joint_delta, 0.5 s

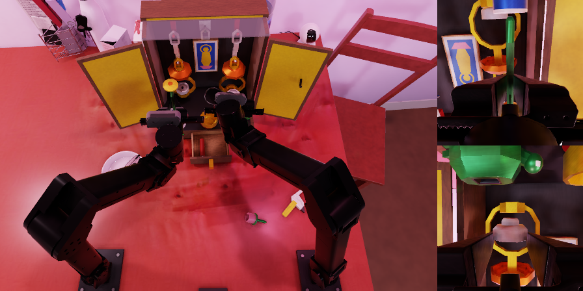R joints 35 114 74 15 35 15, 495 -64 154, 93 -2 -35, 2 100 0, 40. L joints -37 102 51 49 -41 1, 449 113 209, 100 7 -2, -7 100 3, 9. Camera -5 -4 861, 43 -2 -90, 0 -100 2

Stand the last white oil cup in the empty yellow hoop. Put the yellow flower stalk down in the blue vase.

R500500500500500500460 L500501503517487492491
